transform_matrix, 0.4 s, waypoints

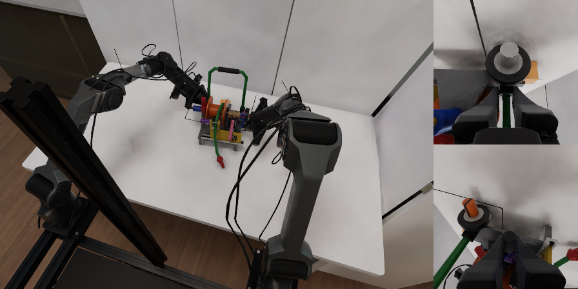R 433 -138 77, 26 46 -85, -95 -6 -32, 15. L 502 38 75, 6 -71 -70, 100 9 0, 18. Camera -159 -195 799, 55 16 -82, 29 -96 0
right matrix: 0.199 -0.945 0.259 0.433 -0.884 -0.059 0.464 -0.138 -0.423 -0.321 -0.847 0.077; gripper: 0.015
left matrix: -0.062 0.996 0.063 0.502 0.697 0.089 -0.712 0.038 -0.714 0.000 -0.700 0.075; gripper: 0.018

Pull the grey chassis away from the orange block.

right matrix: 0.225 -0.944 0.242 0.422 -0.880 -0.090 0.466 -0.138 -0.418 -0.318 -0.851 0.091; gripper: 0.000
left matrix: -0.063 0.996 0.060 0.501 0.698 0.087 -0.711 0.036 -0.713 -0.003 -0.701 0.074; gripper: 0.000
